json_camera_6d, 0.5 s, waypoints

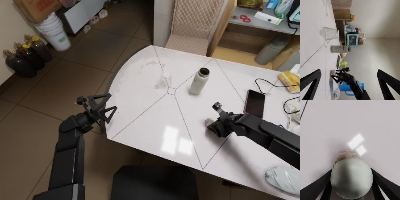R 307 117 641, -24 16 96, 81 -50 29, 60. L -157 11 542, 76 -56 33, -1 -51 -86, 99. Base. Camera 633, -1 -51 -86
{"right": {"position": [0.307, 0.117, 0.641], "rotation": [-0.530, -0.848, 0.014, 0.814, -0.505, 0.286], "gripper": 0.060}, "left": {"position": [-0.157, 0.011, 0.542], "rotation": [-0.651, -0.651, 0.391, -0.007, -0.509, -0.861], "gripper": 0.099}, "base": [0.000, 0.000, 0.000]}

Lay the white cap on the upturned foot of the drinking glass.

{"right": {"position": [0.300, 0.114, 0.627], "rotation": [-0.534, -0.845, 0.036, 0.813, -0.501, 0.297], "gripper": 0.055}, "left": {"position": [-0.157, 0.011, 0.542], "rotation": [-0.650, -0.651, 0.392, -0.008, -0.509, -0.860], "gripper": 0.100}, "base": [0.000, 0.000, 0.000]}
